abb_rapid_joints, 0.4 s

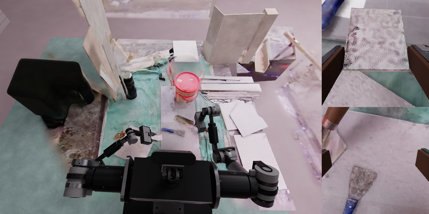R joints 132 -98 -98 -78 -1 121 89, 478 -239 160, 0 0 -100, -98 -20 0, 74. L joints -95 -81 140 -108 -28 67 27, 409 112 87, 14 -64 -76, -98 -20 -1, 53. Camera -108 30 1496, 51 3 -86, 4 -100 -1
T_ROB_R: MoveAbsJ [132.4,-97.9,-98.1,-78.3,-0.6,121.4,88.9], vmax, fine, tool0;
T_ROB_R: g_MoveTo 73.6;
T_ROB_L: MoveAbsJ [-95.0,-81.1,140.3,-108.0,-27.5,67.0,26.9], vmax, fine, tool0;
T_ROB_L: g_MoveTo 53.4;

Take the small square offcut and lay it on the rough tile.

T_ROB_R: MoveAbsJ [132.9,-96.8,-99.6,-78.2,1.8,121.5,90.5], vmax, fine, tool0;
T_ROB_R: g_MoveTo 74.0;
T_ROB_L: MoveAbsJ [-90.1,-68.8,134.5,-113.9,-34.9,64.6,32.5], vmax, fine, tool0;
T_ROB_L: g_MoveTo 12.5;
